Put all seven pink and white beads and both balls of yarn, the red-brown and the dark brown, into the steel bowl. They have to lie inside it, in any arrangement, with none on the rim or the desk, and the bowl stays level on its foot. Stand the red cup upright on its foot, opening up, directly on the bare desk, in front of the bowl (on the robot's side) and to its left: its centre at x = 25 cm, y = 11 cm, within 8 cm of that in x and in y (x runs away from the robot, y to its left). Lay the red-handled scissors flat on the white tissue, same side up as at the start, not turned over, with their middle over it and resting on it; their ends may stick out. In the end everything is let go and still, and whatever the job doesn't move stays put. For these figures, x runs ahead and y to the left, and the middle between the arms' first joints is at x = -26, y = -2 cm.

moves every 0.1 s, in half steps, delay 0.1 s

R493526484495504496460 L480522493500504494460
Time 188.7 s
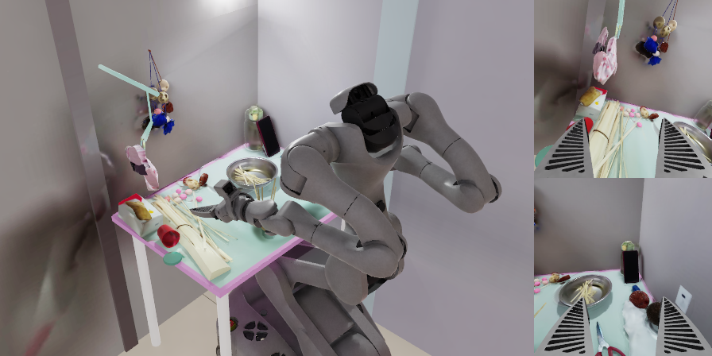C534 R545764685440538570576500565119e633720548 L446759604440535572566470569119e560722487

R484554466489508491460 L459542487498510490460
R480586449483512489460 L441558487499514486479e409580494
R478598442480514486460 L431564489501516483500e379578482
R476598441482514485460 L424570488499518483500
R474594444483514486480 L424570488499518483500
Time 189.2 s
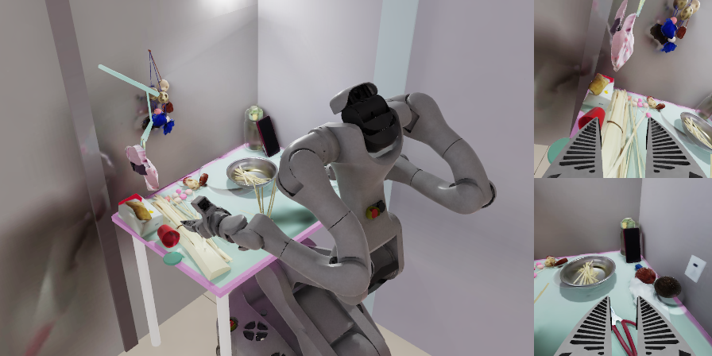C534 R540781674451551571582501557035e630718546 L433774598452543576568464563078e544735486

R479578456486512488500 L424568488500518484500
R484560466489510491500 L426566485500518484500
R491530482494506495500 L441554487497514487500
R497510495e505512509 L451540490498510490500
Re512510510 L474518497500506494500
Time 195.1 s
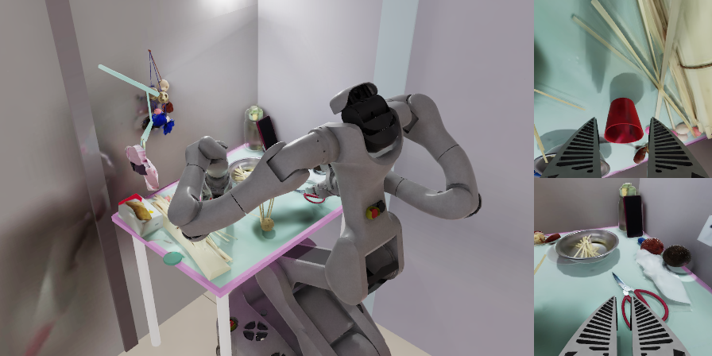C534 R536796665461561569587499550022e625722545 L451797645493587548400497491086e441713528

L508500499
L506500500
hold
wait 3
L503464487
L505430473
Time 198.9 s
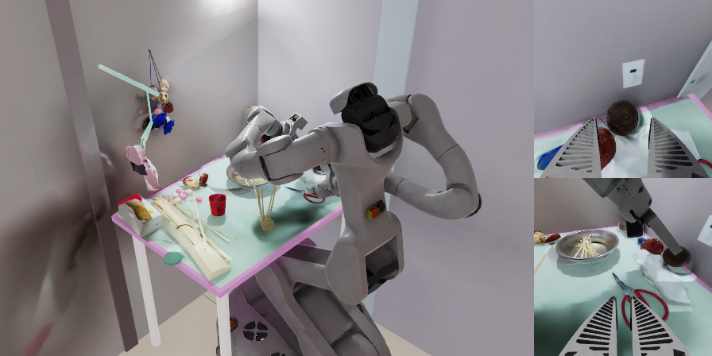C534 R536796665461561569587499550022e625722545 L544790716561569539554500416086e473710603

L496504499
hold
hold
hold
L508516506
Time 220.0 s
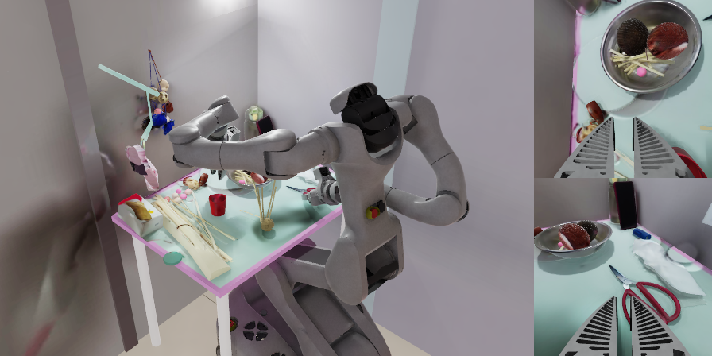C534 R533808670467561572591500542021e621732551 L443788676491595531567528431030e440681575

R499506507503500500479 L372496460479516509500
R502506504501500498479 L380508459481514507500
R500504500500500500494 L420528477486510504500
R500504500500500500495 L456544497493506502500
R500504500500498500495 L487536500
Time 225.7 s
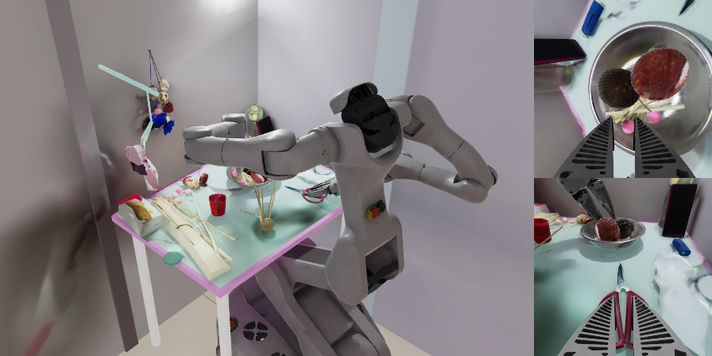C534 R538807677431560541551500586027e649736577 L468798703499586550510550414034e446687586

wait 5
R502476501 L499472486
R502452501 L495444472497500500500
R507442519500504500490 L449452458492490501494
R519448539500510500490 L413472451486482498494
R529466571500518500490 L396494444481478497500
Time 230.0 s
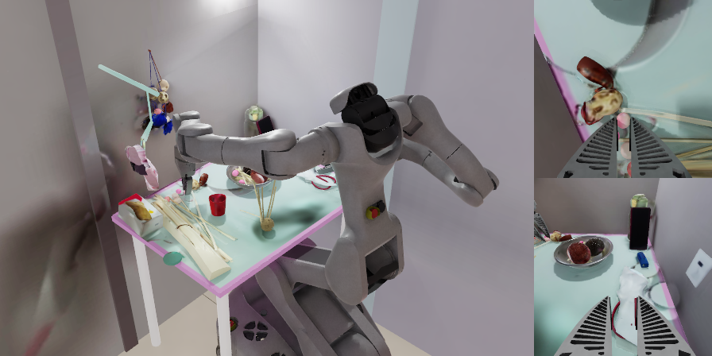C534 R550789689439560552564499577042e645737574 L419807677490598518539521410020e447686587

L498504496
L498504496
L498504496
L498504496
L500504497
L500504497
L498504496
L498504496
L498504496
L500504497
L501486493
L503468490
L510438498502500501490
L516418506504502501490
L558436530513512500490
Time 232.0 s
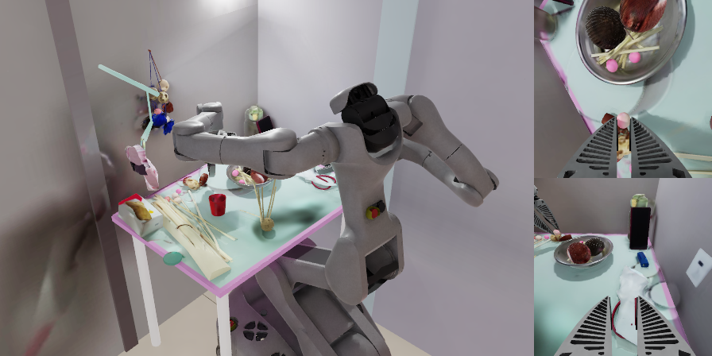C534 R550789689439560552564499577042e645738574 L445793689493593536520536409020e443681581

L615500562520524504490
L609508560519522503490
L572536539510514501490e517548520
L535558524506508500490e517552517
L515546507501502498515
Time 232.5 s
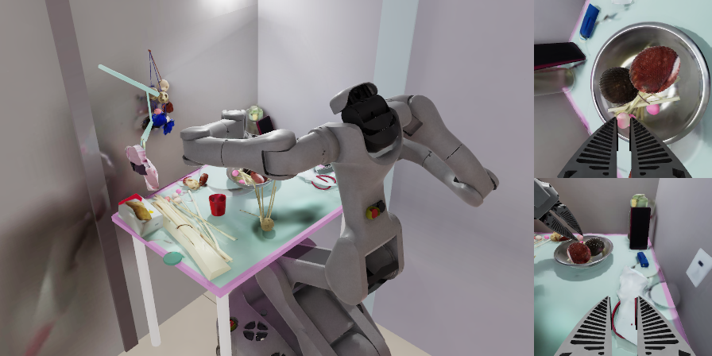C534 R550789689439560552564499577042e645738574 L467796702498587550503550413019e446688585

L507514501500500500515
L500496503500500500512
L499496504
L500496503
L500496503
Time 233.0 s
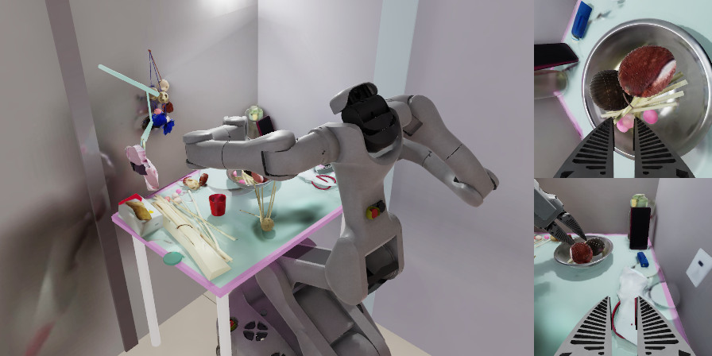C534 R550789689439560552564499577042e645738574 L469800702498587550503550413032e447691586

L500496503
L500496503
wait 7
L494470485500498500500
L487440468498494499500
L438452456494476498493
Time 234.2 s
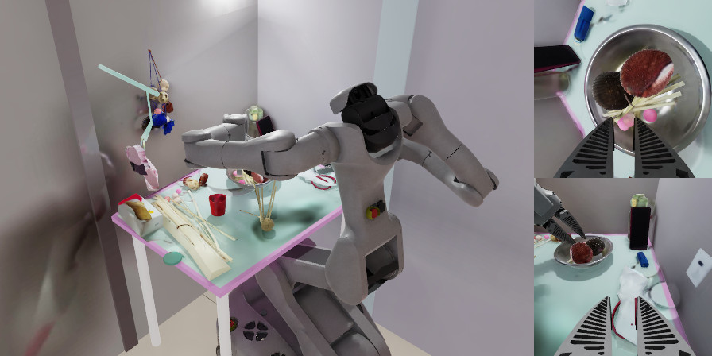C534 R550789689439560552564499577042e645738574 L469796701498587549504549413032e446690585

L396482450490460497493
L377502447488450495495
L376508448488450495500
L375512447485450496500
L376514446485450496500e502512501
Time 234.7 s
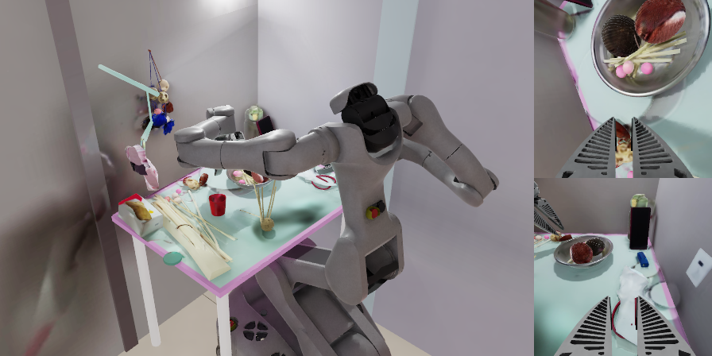C534 R550789689439560552564499577042e645738574 L444793689486591538536541416025e442686580

L382510451488450495500e505512507
L386520446487452494500
L410514458488462495500
L429506469491470498500
L463502485496484499500
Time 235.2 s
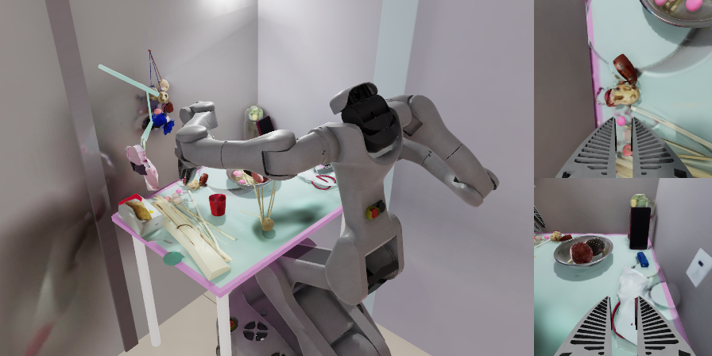C534 R550789689439560552564499577042e645738574 L416795678478595521568530433025e444686582

L488502495
hold
hold
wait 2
L510500488518486500500
L518498476536470501500
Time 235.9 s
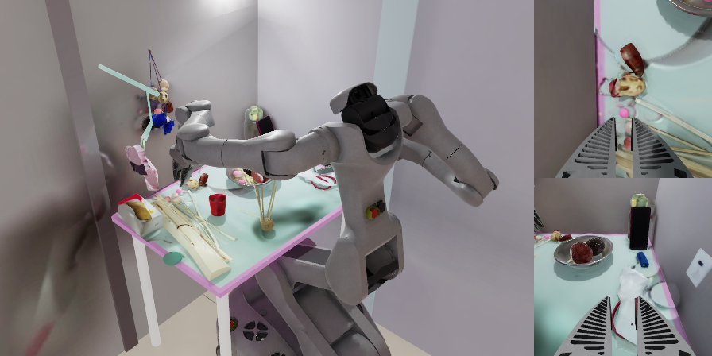C534 R550789689439560552564499577042e645738574 L414794678477595522572532438025e444688581

L515508448543456499500
L521518437548448496500
L524534431545444490500
L528544432541442485500
L504508461545430475500e539610416
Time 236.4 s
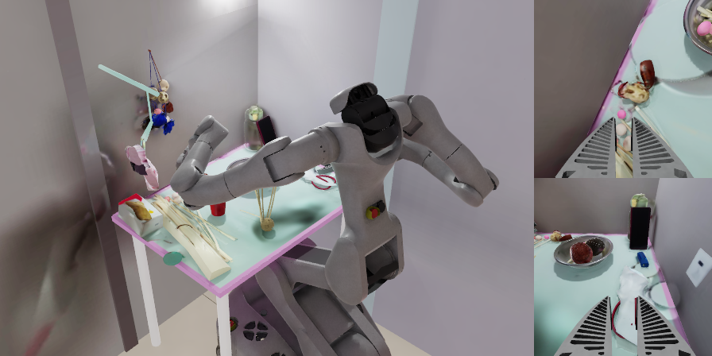C534 R550789689439560552564499577042e645738574 L419792672467581548588545485025e440712556

L495504465546418460500e559630432
L488514474535414443500e557610472
L479526485525418430500e548580511
L478542505516440440500e527536527
L487554525507470464500
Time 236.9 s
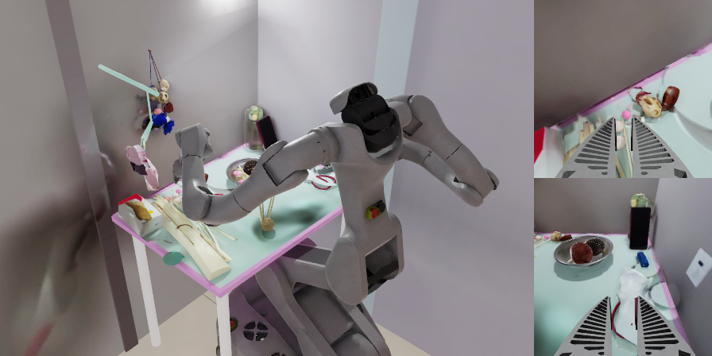C534 R550789689439560552564499577042e645738574 L414791671469581550592511539025e446726550

L489526519502490486500
L491502508
L494498500
hold
hold
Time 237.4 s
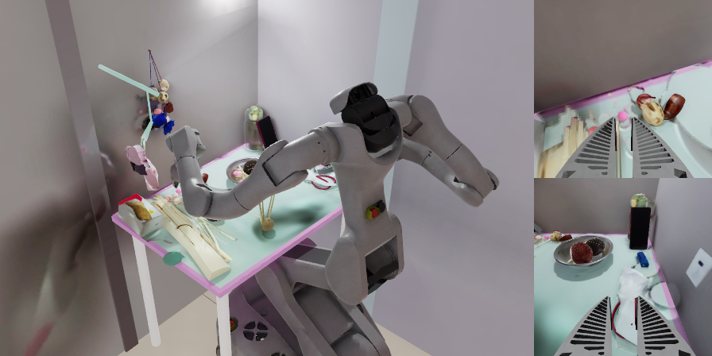C534 R550789689439560552564499577042e645738574 L413796674474583550588499547025e447725554

hold
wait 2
L496506502500512500500
L493512502500526500500
L479504500500526503500
L473496501502522504500e465430486
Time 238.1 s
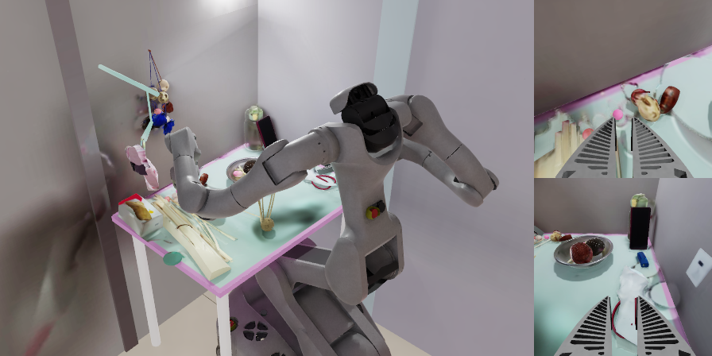C534 R550789689439560552564499577042e645738574 L414799675481584552594499535025e444721553

L477506512502512501500e477450502
L471510520
L484522526
L495530527
L496518523
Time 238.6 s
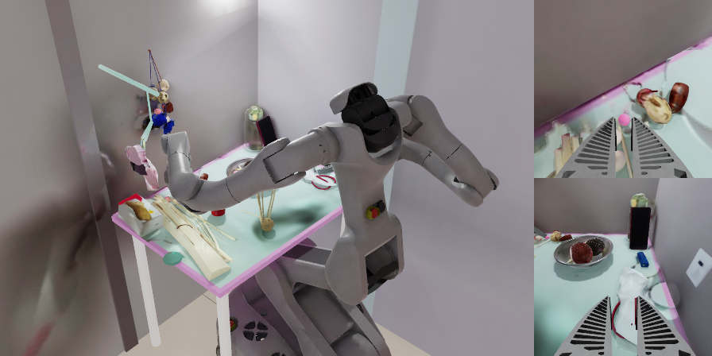C534 R550789689439560552564499577042e645738574 L410805677484583553596500528025e440713555

L499508517
L499502510502500501481
L502500504502500501481
L500498503502500501489
L499498502500500500489
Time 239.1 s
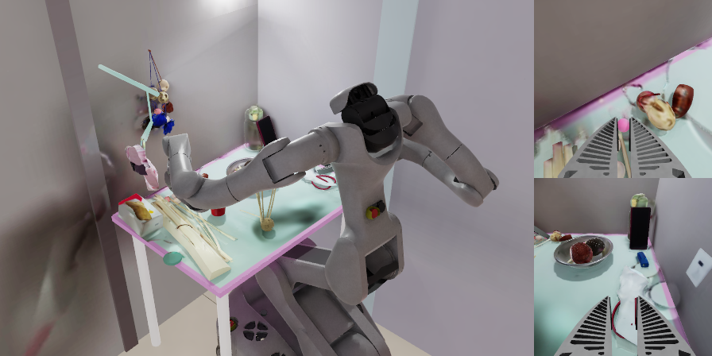C534 R550789689439560552564499577042e645738574 L410807680484583553596500527018e441713558

L499498502500500500489
hold
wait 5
L503470490
L508440481
L543436492500508503490
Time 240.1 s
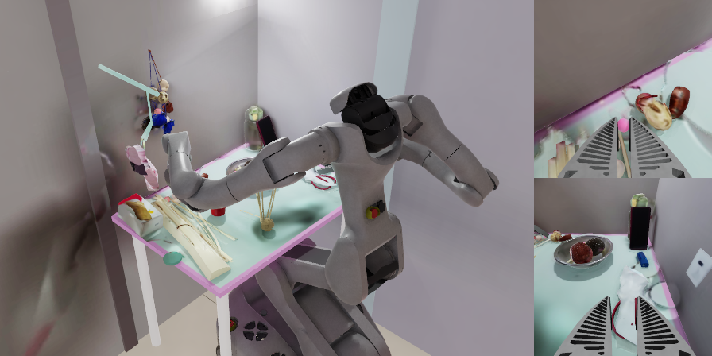C534 R550789689439560552564499577042e645738574 L410802679484583554596501527018e441713557

L579448506499518504490
L604468525500524506490
L608482539501526508490
L619492545499526507490e503490537
L612488547501526508490e502482544
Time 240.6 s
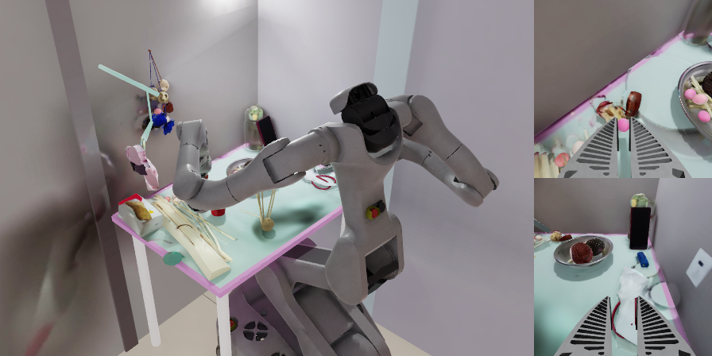C534 R550789689439560552564499577042e645738574 L433794683490583555599506510018e441713557

L607474553504526508490
L610476553504526508490
L607490550501524508490
L604498548501524508490e517482561
L567520538500516506490e513482547
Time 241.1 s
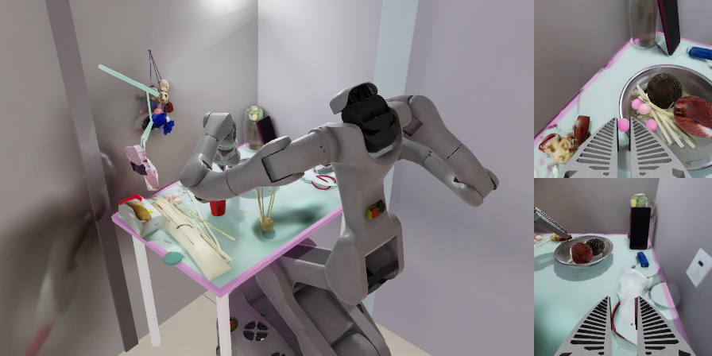C534 R550789689439560552564499577042e645738574 L461793694496582557598513487018e443711569

L527530533503506503490
L505522519502502501515
L504506508501500498515
L499496504501500498512
L500498503
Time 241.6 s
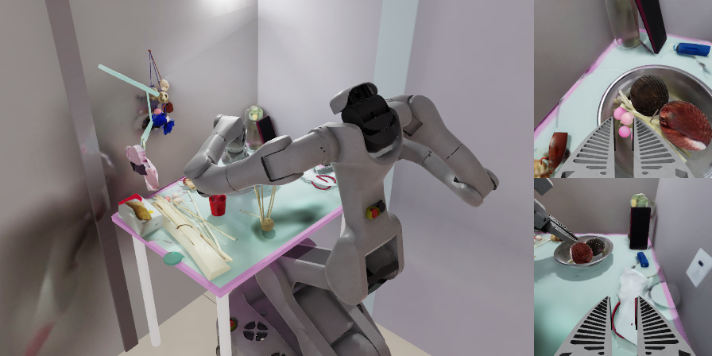C534 R550789689439560552564499577042e645738574 L467798699498582557597515482030e446710575

L497498503
L496498502
hold
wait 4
L494470482
L487442463497500503500
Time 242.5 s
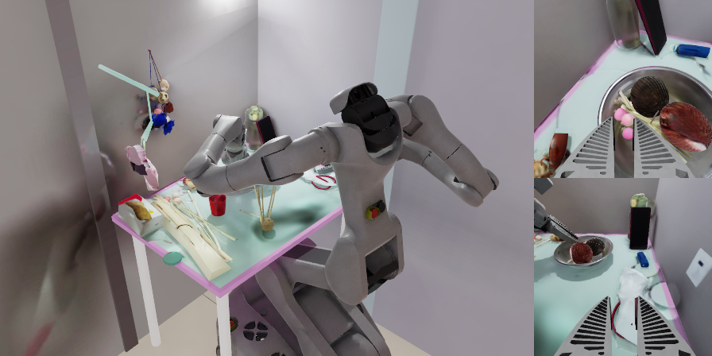C534 R550789689439560552564499577042e645738574 L467796698499582558597514482031e444707574

L440460447489500507500
L401490441479502509500e472422487
L373502440477500512500e474408497
L361490451481500513500
L364492454483500511500
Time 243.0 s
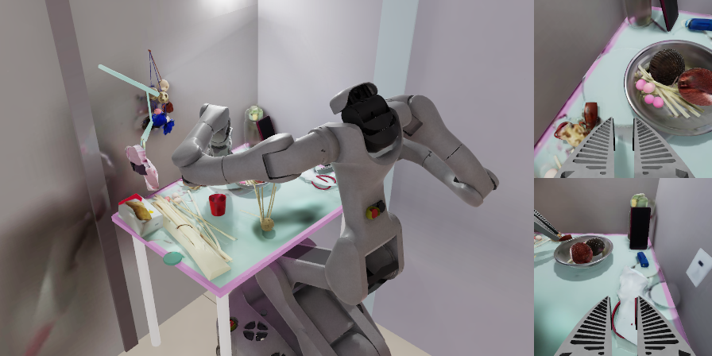C534 R550789689439560552564499577042e645738574 L449794685495589545596517478031e440695571

L370494453481500510500
L375494456481500510500
L377492460483500511500
L402490470487500510500
L426490480489500507500
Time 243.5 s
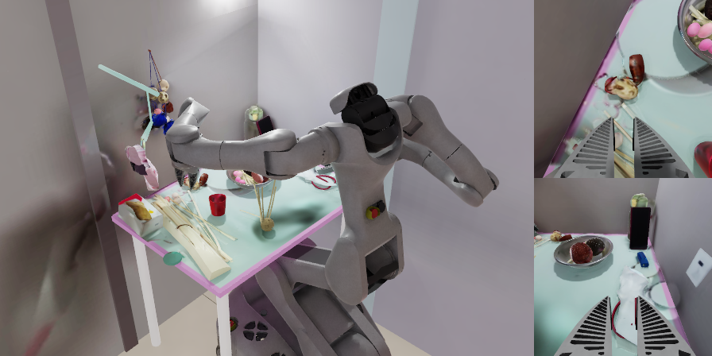C534 R550789689439560552564499577042e645738574 L418796671487595528594521473031e439681574

L461494493495502503500
L489492504
L502496504
hold
hold
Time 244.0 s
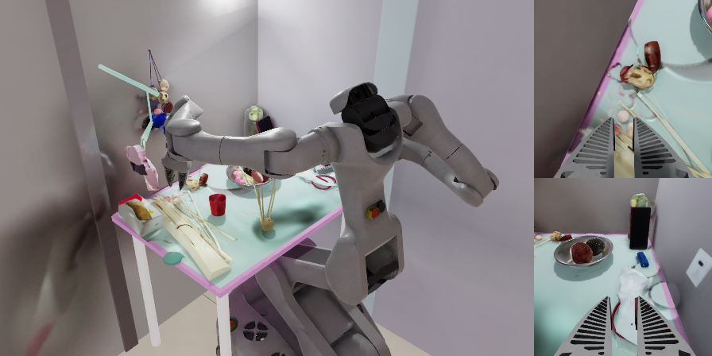C534 R550789689439560552564499577042e645738574 L411795669485596525593522472031e441679577

hold
L498526506
L493552512
L494558510
L497550510
L499534507
L502522504
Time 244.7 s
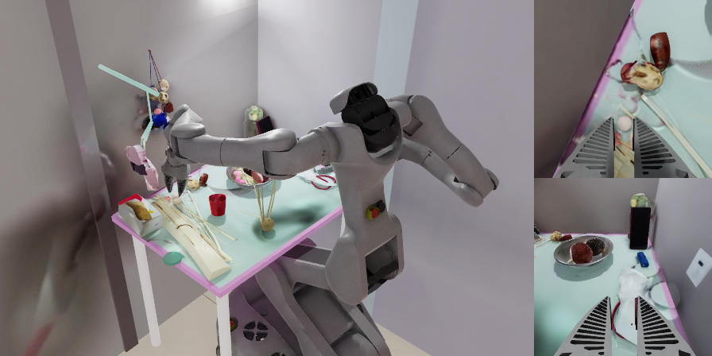C534 R550789689439560552564499577042e645738574 L409804672484596525593523472031e443683581

L502510501500500500477
L501504498500500500477
L500502500500500500489
L498502499500500500489
L500502500500500500489
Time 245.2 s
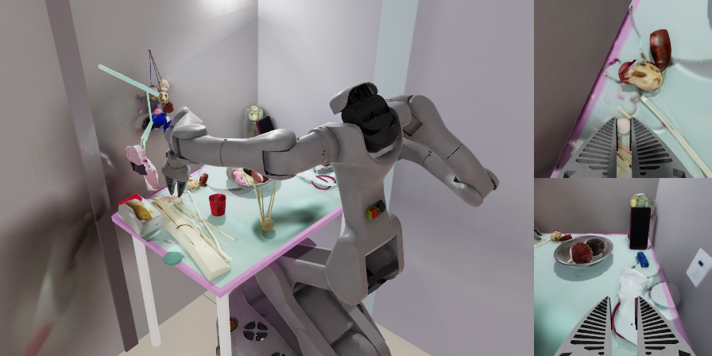C534 R550789689439560552564499577042e645738574 L409806672485596525593522472021e443684581

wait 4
L504466495
L509430489
L549422504506506500490
L590438518511512499490
L616468524511518499490
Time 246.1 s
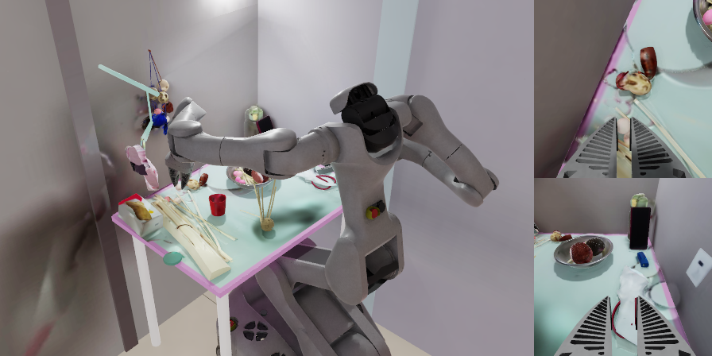C534 R550789689439560552564499577042e645738574 L416795673485595528592524469021e441680577

L623490525511520499490
L629500527511520499490
L630502525511520499490
L632502527511520499490
L635500529511520499490
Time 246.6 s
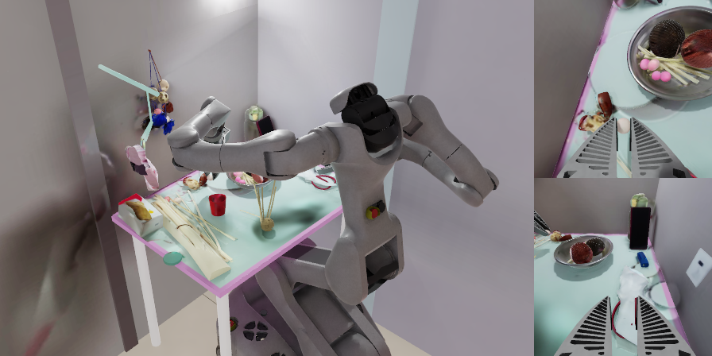C534 R550789689439560552564499577042e645738574 L446791681490590541585529457021e439685573

L630508528510520498490
L627516528510520498490
L587536524507514498490
L547556519504508498490e515518523
L514540509501502498515e507506514
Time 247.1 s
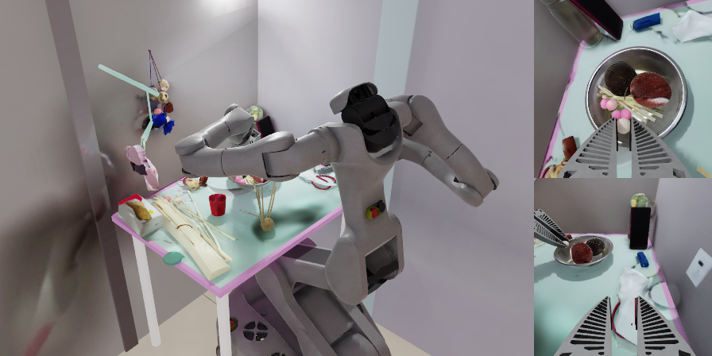C534 R550789689439560552564499577042e645738574 L473798688498587549578532447021e442693577

L505504509501500498515
L500494506500500500512
L502496501
hold
hold
